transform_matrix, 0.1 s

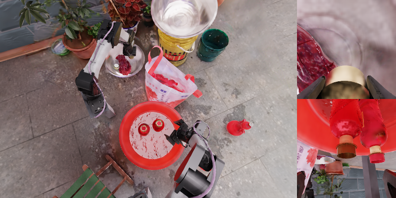R 302 -25 287, -26 58 -77, -91 -41 0, 89. L 343 660 121, 12 12 -99, 86 -50 4, 47. Camera 137 -59 1167, 14 28 -95, 89 -46 0
right matrix: 0.319 -0.911 -0.262 0.302 -0.704 -0.412 0.579 -0.025 -0.635 0.000 -0.773 0.287; gripper: 0.089
left matrix: 0.492 0.862 0.118 0.343 0.854 -0.505 0.124 0.660 0.166 0.040 -0.985 0.121; gripper: 0.047

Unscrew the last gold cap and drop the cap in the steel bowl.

right matrix: 0.318 -0.911 -0.262 0.301 -0.704 -0.413 0.578 -0.025 -0.634 0.001 -0.773 0.287; gripper: 0.090
left matrix: 0.493 0.860 0.136 0.348 0.850 -0.509 0.135 0.664 0.186 0.049 -0.981 0.124; gripper: 0.002
